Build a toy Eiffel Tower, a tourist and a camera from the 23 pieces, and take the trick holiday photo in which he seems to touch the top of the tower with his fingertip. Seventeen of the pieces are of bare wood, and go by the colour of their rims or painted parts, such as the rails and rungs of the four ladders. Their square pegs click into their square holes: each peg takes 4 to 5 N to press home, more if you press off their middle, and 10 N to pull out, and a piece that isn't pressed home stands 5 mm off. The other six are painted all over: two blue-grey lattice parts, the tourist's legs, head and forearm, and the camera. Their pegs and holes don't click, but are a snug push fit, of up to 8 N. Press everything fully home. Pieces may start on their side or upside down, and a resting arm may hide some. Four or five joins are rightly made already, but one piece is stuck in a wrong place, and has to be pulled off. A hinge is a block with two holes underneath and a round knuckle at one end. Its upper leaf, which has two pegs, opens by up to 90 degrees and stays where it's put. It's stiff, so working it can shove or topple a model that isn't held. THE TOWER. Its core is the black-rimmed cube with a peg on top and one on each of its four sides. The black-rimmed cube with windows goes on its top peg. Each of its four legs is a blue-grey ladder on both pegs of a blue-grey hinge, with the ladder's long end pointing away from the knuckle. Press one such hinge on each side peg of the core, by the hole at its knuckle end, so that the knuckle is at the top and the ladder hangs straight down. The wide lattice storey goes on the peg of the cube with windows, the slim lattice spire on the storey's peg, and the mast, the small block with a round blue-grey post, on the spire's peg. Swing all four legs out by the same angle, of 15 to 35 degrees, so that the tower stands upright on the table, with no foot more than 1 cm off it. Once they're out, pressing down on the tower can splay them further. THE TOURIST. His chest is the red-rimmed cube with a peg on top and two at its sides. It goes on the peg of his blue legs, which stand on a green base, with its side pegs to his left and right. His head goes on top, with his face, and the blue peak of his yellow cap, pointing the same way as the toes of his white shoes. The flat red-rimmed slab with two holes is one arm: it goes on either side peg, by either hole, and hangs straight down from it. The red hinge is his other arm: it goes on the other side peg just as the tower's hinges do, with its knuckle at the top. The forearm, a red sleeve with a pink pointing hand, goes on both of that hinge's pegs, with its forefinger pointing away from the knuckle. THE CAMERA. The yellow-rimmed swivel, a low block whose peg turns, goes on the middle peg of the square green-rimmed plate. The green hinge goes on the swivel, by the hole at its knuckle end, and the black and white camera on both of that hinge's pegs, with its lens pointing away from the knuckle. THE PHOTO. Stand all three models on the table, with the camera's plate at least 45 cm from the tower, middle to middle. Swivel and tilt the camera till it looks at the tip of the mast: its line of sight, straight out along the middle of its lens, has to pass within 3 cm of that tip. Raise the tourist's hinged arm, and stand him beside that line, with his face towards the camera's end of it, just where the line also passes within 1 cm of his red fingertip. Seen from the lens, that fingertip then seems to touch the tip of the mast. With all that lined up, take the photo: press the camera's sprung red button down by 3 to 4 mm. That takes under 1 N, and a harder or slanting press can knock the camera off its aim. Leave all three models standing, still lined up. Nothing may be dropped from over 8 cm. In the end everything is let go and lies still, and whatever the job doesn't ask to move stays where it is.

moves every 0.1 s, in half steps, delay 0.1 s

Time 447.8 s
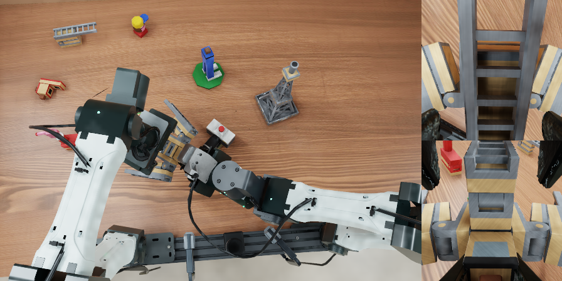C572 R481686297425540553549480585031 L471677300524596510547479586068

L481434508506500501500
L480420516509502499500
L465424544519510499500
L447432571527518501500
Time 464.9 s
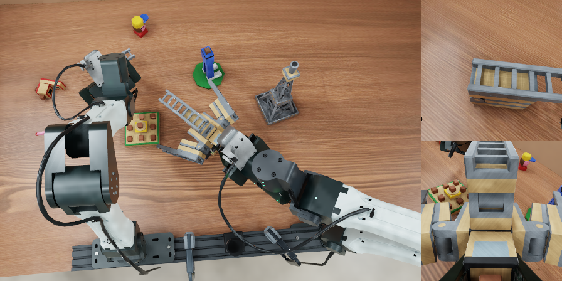C572 R503677304436540565563480575031 L424703360457567560574488566091

L492432520512476450494
L493438517510474452500
L494442519509474453500
L494446519509472453500
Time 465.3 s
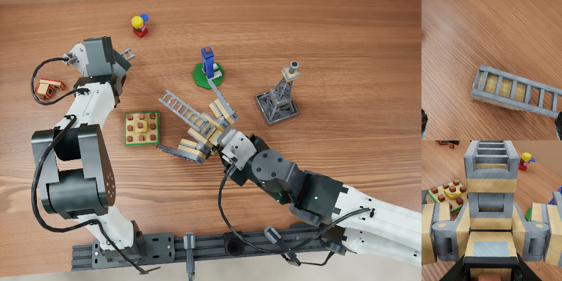C572 R503677304436540565563480575031 L422698360464577553562477575086

L491454518507472454495
L491468516503470454495
L494478512501470456500
L495480513499468457500
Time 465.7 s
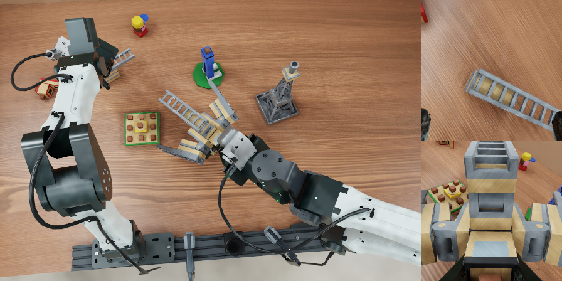C572 R503677304436540565563480575031 L420693361473584546544468584082

L495480513499466457495
L495482513499466460495
L495486511497466461500
L494488509497464461500
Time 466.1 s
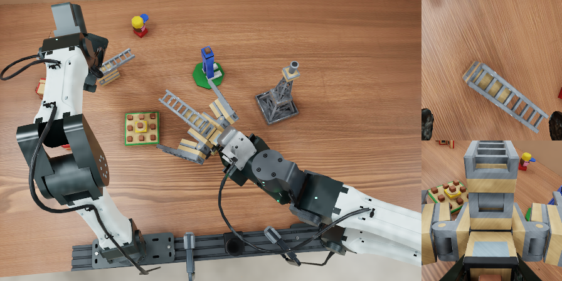C572 R503677304436540565563480575031 L419692361482591538523467591078

L494490509497464463495
L494492509495462465495
L494494509494462463500
L492494510494462463500
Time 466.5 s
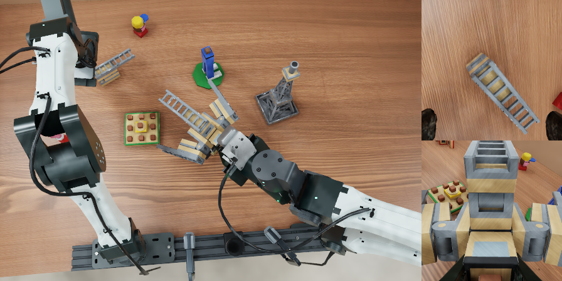C572 R503677304436540565563480575031 L418692362491595529501471596073

L492494510495460465500
L494496512495460465500
L495498511494460463493
L492500510492458464493
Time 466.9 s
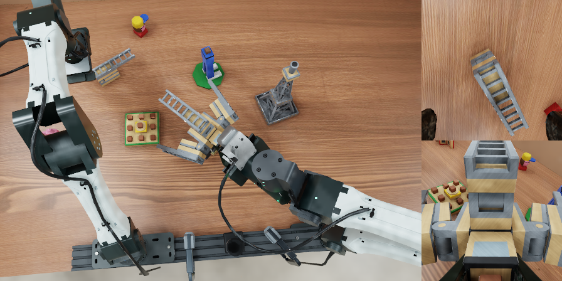C572 R503677304436540565563480575031 L417692363501598522479479595069

L493504507491458465495
L494506509491458465500
L496512508492460467500
L496518508491460470500
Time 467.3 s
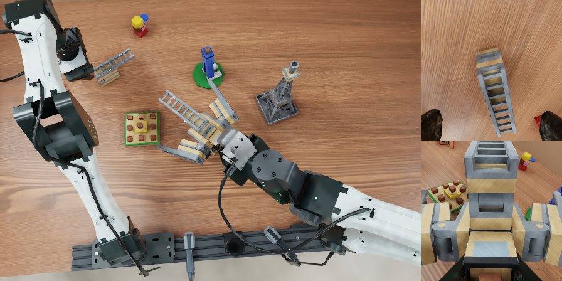C572 R503677304436540565563480575031 L415694363512598516458490590065

L499522506493468476500
L502520506496476481500
L505516504497484485500
L505512504499488488500
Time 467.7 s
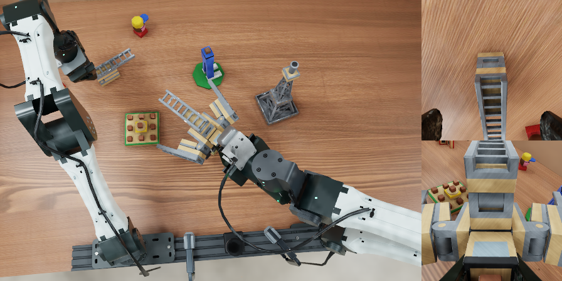C572 R503677304436540565563480575031 L415699364518597514447498585065

L502508503500490490500
L504510502502492492500
L509514499499494491500
L511518495496496491500
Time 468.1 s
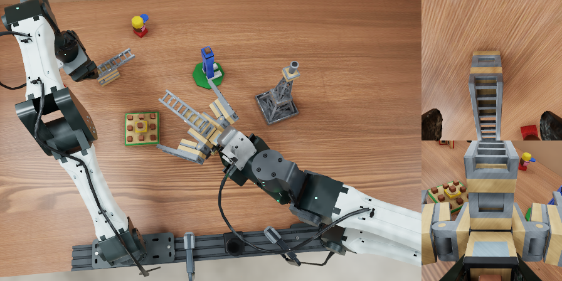C572 R503677304436540565563480575031 L415700365518597515445497584065

L512512496497498492500
L512510496497498492500
L511512495497498492500
L511510495497498492500
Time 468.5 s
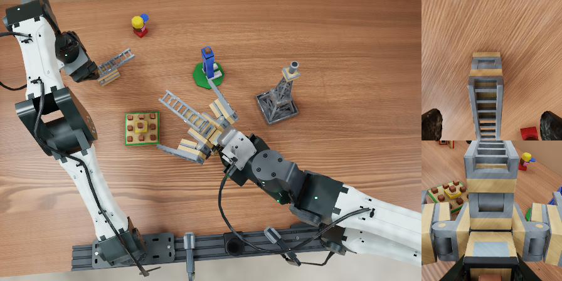C572 R503677304436540565563480575031 L415700366518597515445497583065

L511510495497498492500
L511508495497498492500
L511508495497498492500
L511508495497498492500
L511508495497498492500
L511508495497498492500
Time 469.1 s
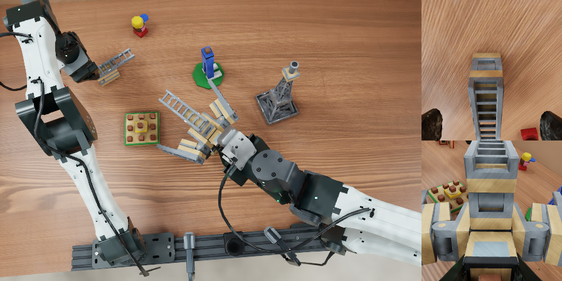C572 R503677304436540565563480575031 L415701365519597515445498583065

L508506494498498494500
L507504495
hold
L501494502
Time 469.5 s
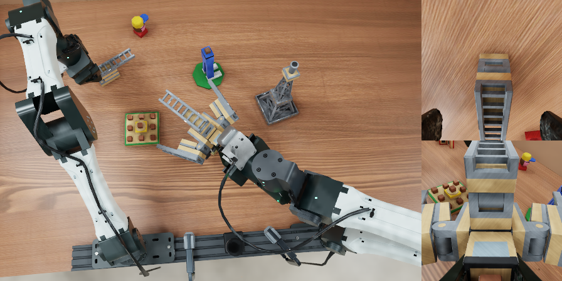C572 R503677304436540565563480575031 L416703365521597514444501583065

L501494502
L499494503
L499494503
L501494502
L501494502
L500494500
L498494501
L500492500
L501492502
L501492502
L506510505
L512524506
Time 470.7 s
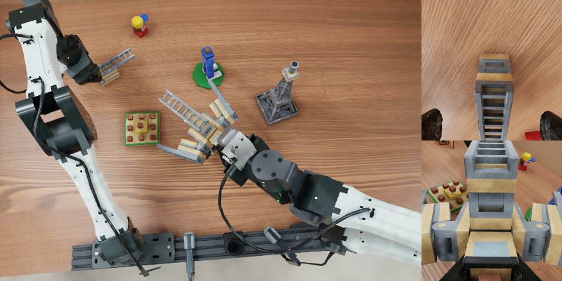C572 R503677304436540565563480575031 L416703365521597514444500583065

L512526504
L514518503
L511512505
L508512502500500500500
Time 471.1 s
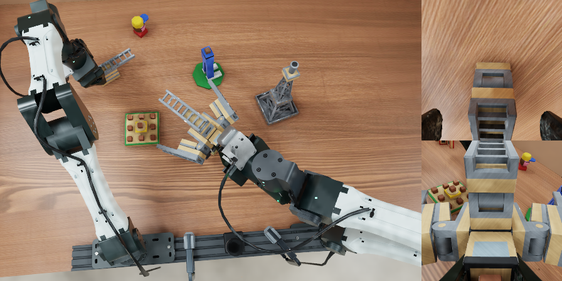C572 R503677304436540565563480575031 L417710366521597514444500583065

L507508503
L505504504
L505510504
L506514501499500498500
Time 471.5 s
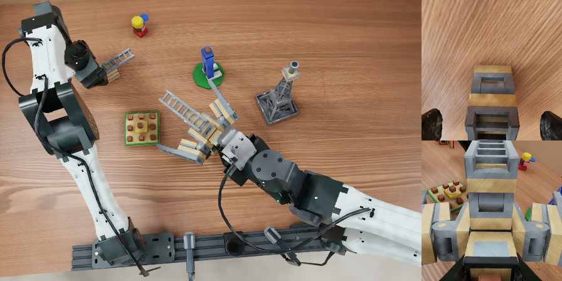C572 R503677304436540565563480575031 L418711366521597514444500583065

L504510499
L503508501
L498508501500500500500
L498506501
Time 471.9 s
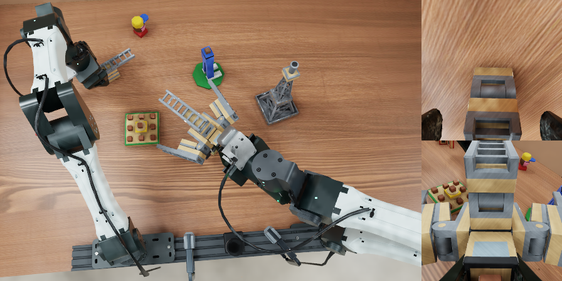C572 R503677304436540565563480575031 L418712366522597514444500583065

L498504501
hold
hold
hold
L500502500500500500460
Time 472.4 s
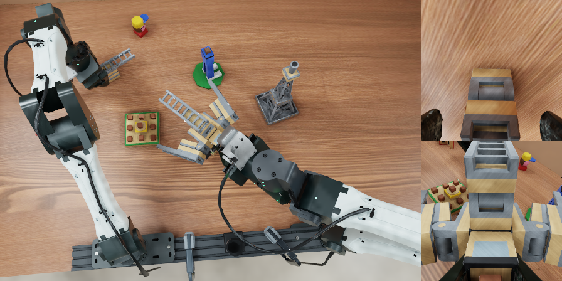C572 R503677304436540565563480575031 L418712366521597515444500583065

L500502500500500500460
L500502500500500500473
L500502500500500500486
L500502500500500500486
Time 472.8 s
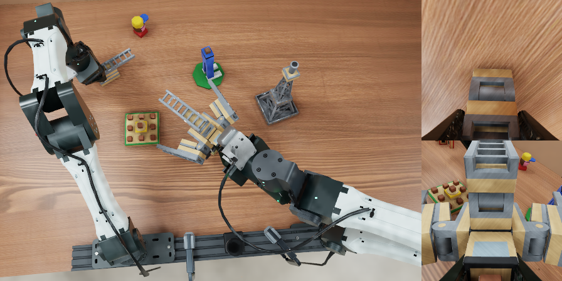C572 R503677304436540565563480575031 L418712366521597515444500583031

L500502500500500500486
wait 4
R505494504495500503490 L501480502
R510490508490502507490 L501456504503500501490
R514482510485504513490 L498426508508504504490
R511470509482504520490 L497400514515510507490
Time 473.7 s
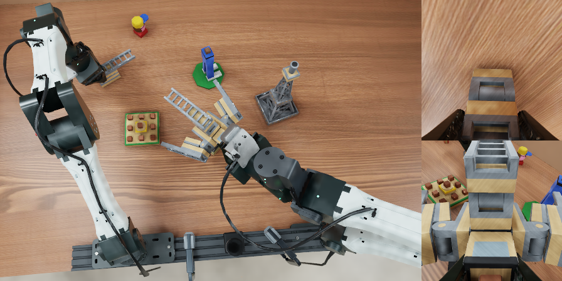C572 R506678306439543566566482573031 L418710365522597513444502583031

R501466504485502520490 L496410515515510507490
R498454508481504525490 L496432508519522514490
R502446513474508530490 L498452497520532518490
R506440520470512533490 L506450484520542522490
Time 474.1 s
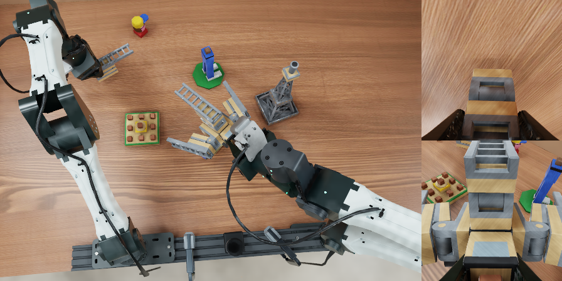C572 R510677308440547565571495570031 L419707366522597515449499586031

R506438520467514537490 L510434483524546525490
R504444519465514537490 L513422486529548524490
R500452517463516535490 L514422485529550524490
R497452517463516535490 L515428483527550525490
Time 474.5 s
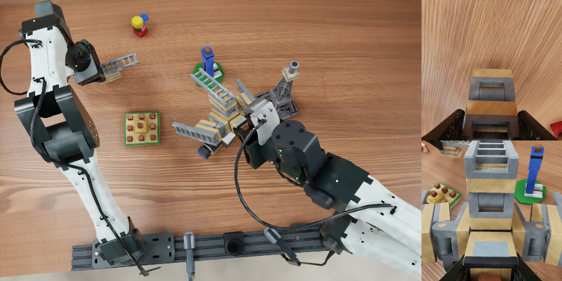C572 R515672313443552564580518557031 L422703362518596520471485594031

R495454518463516535490 L517434483527550525490
R496456519463518535490 L517434483527550525490
R496456519463518535490 L517432483527550525490
R495456518463518535490 L517432483528550527490
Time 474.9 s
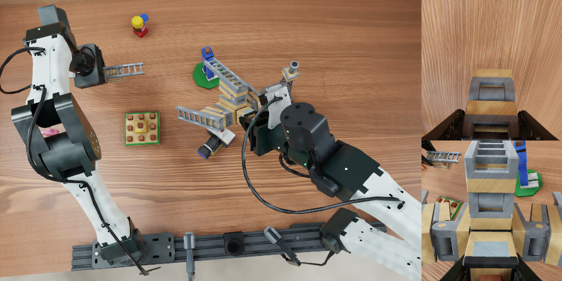C572 R518669316445556562583536542031 L425701359516595526491476597031

R493456517463520535490 L520434484528550527490
R491456516465520534490 L522436482527550528490
R491456518465520534490 L522436482527550528490
R491456518465522534490 L523436484528550527490
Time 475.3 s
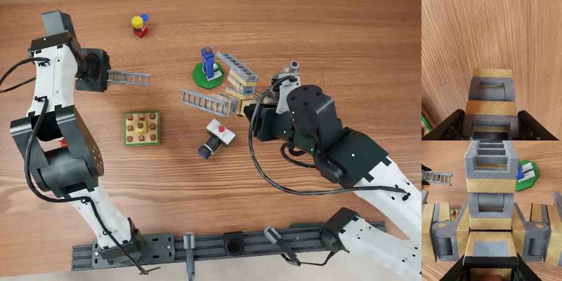C572 R520664320446560559582555518031 L430697355515593533518465592031

R491458518465522534490 L523436484530550526490
R490458517465522534490 L525436483530550526490
R490460517465522534490 L527438483530550526490
R487460516467522533490 L532438483530550526490
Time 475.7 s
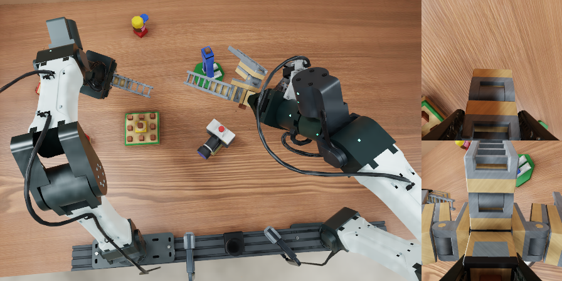C572 R521661323447563557576565498031 L434694352514591539539459582031

R485460517467524533490 L532438483530550526490
R484460516467524533490 L534438482530550526490
R484462516467524533490 L532438483530548526490
R481462515467526533490 L534440482530548526490
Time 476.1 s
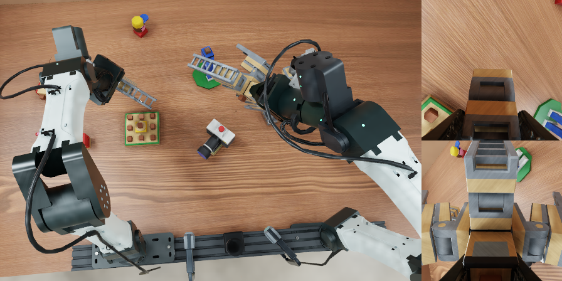C572 R522657326448566554564572475031 L438690349514588546560456567031

R481464515466526531490 L534440482533548526490
R472464509466522531490 L534442482533548526490
R463466503467520530490 L535442481531548527490
R458472488477518523490 L535442481531548527490
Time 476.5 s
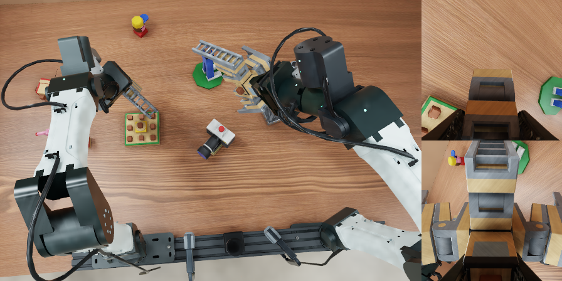C572 R520654328448568551550573453031 L443687345515584553577456547031

R461480476486516515490 L535444481531546527490
R462486470493508507490 L537444479532546529490
R472484478499506506490 L538444478532546529490
R484482487 L538444478534544528490
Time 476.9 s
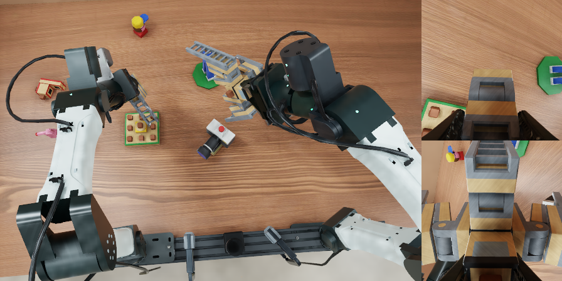C572 R515653324447569549543572445031 L450683341518578559590463522031

R490482492 L537444479534544528490
R492482496 L537446477534544528490
R492484496 L537446477535544529490
R491484494 L540448477535542529490
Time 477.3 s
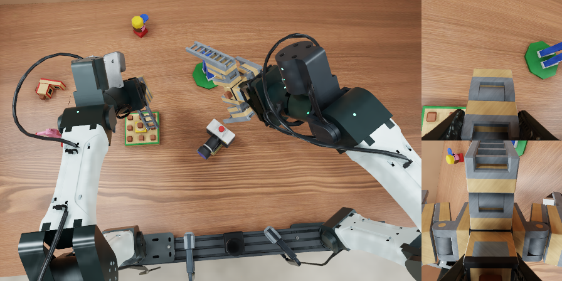C572 R515653324448569550542571444031 L454680338521573565596471502031

R491484494 L540448477535542529490
R491484494 L539448475533540530490
R491484494 L538448474536540531490
R491484494 L537448477537538533490
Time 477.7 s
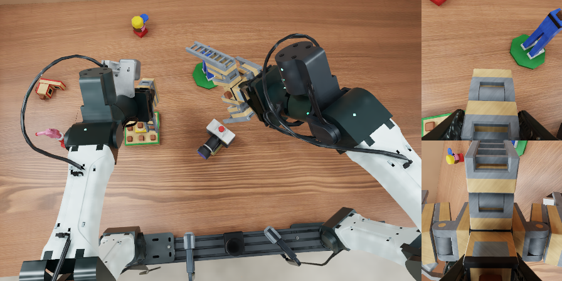C572 R514653323448569550542572444031 L461675333526566571596487477031

R493486497 L535450476537536533490
R496488501 L533452474536534534490
R497488502 L532452476536532534490
R497488502 L532450476538532534490
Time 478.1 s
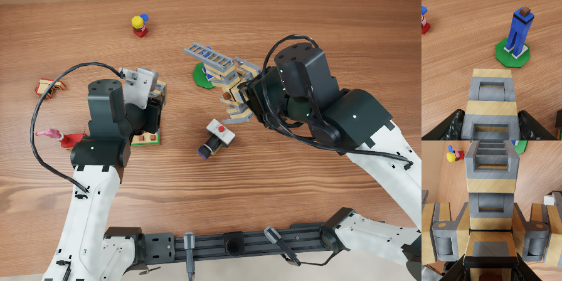C572 R514653323447569550542572445031 L467672330531560574592501461031

R497488502 L532452476540530533490
R497488502 L532452473540528533490
R496488501 L534454472540528533490
R496490501 L533452474540526533490
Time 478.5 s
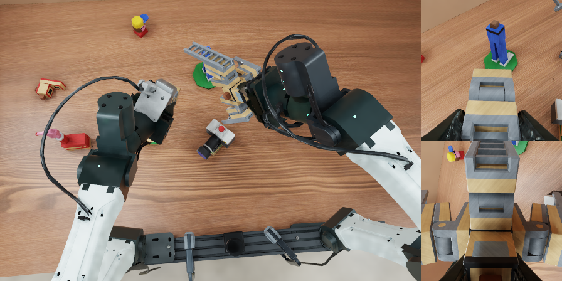C572 R514652323447569550542572445031 L475668325537551578582520447031

R498492501 L533452474540524533490
R498494501 L533454474542524532490
R498494501 L532454473543522531490
R498494501 L532454473543520531490
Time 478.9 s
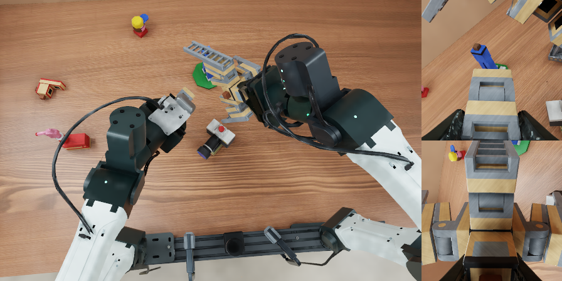C572 R514652323447568550542573445031 L482664321543542579569540440031

R498494501 L534454472544520532490
R498496501 L531454474542516529490
L523458477537512525490
L516462484532506522490
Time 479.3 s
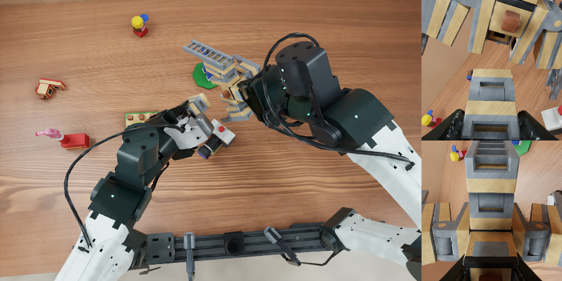C572 R514651323447568550541573445031 L490661316550534580555559440031

L503468493525500515490
L501470494521500512490
L500470493520500511490
L506466491520502508490
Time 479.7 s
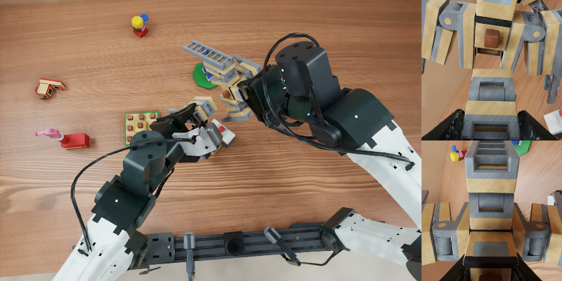C572 R514651323447568550541573446031 L493660314551532580549566443031

L504466492520500508490
L501468494518498505490
L498470494516498506490
L500470493515500504490
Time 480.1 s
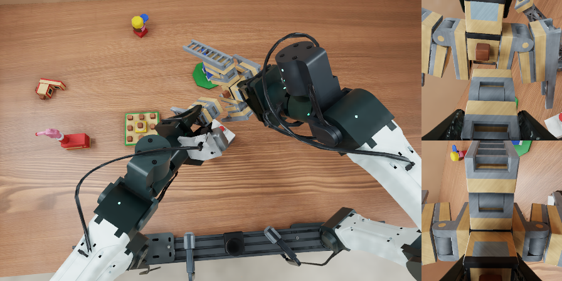C572 R514651323447568550542573446031 L496659313552530580545570445031

L498470494514500503490
L496472498513498501490
L494472499513498501490
L492474498510498500490
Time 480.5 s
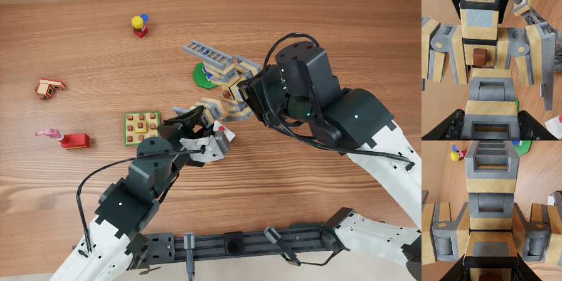C572 R514651323446568550542573446031 L496659313552529580544571445031

L492474498510498500490
L492474498510496500490
L492474498510498500490
L492474498510496500490
L492474498510498500490
L492474498510498500490
L492474498510498500490
L492474498510498500490
L493474497509498499490
L494478499507498500490
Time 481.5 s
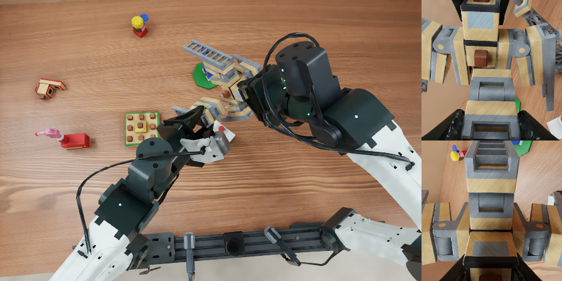C572 R514651323446568550542573446031 L496658312553528580544572446031

L494480502507496500490
L494480502507496500490
L494480502507496500490
L494480499507498500490
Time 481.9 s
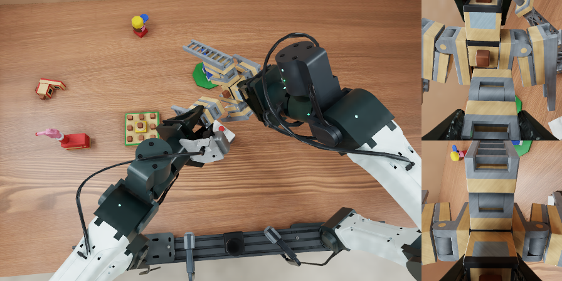C572 R514651323446568550542573446031 L496658313552528581544572447031

L496480501504498499490
L496480501504498499490
L496480501506498498490
L497480499507498500490
L496480501506498501490
L496480501506498501490
R495502496 L496480501506498498490
R491504494 L496480501506498498490
R487504492 L496480501506498498490
R490508492496502498490 L496480501504498499490
R495510496 L496482501506498501490
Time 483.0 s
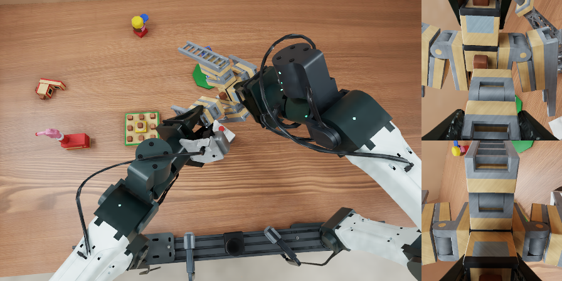C572 R511651322445567549543574448031 L496658313552528581544573447031

R500508500496504498490 L497480499506498498490
R504510502496504498490 L496480501506498498490
R504510502496504498490 L496482501
R504510502496504498490 L497482499
R504510502496504498490 L497482499
R504510502496504498490 L496482501
R504510502496504498490 L496484501
R504508502 L497482499
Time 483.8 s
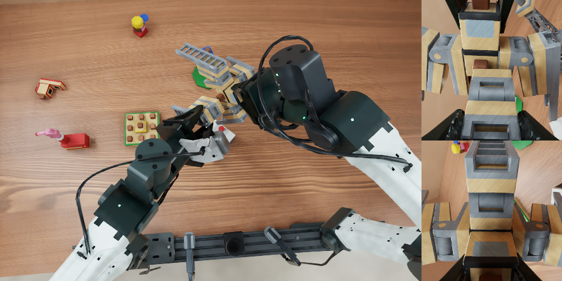C572 R511651321445567549542573447031 L496658313552527581544573447031

R504508502 L497482499
R502504503 L496484501
R502502503 L497482499
R502502503 L497482499
R504502502 L496484501
R504500502 L497484499
R504500502 L497482499
L496482501
R504500502 L496482501
L497484499
L497484499
L497484499
R500502500 L497484499
R499502498502500499490 L496482501
L497484499
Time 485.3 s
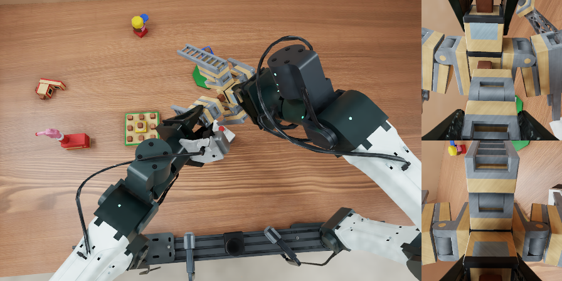C572 R511652322446568549542572446031 L496658313552527581544573447031

L497484499
R498502497 L497482499
R498502497 L496484501
R498502497 L496484501
R498502497 L497484499
R498502497 L497484499
L497484499
L497484499
L496484501
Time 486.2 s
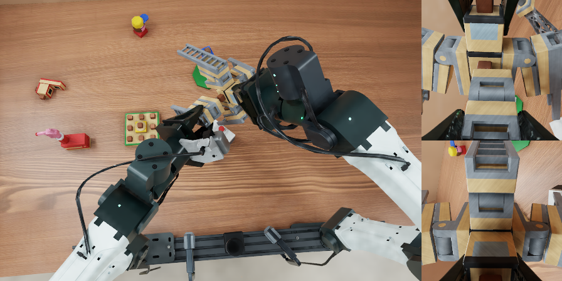C572 R511652321446568549543573446031 L496658313552527581544573447031

L497484499
L497484499
L497484499
R502506499 L497484499
R502508499 L497484499
R502514499 L497484499
R505518497501498497490 L497488499
R504516495 L498490501
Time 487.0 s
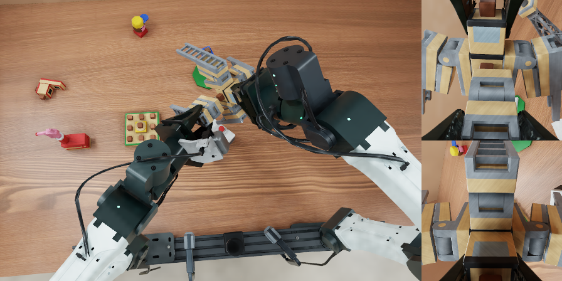C572 R511652322446568550542573446031 L495657312551526582545573448031

R505510494 L500492500
R505502497 L500492500
R505500497 L500492500
R505502497 L500492500
R505502497 L500492500
R505502497 L500492500
R505502497 L500492500
R505502497 L500492500
R505502497 L500492500
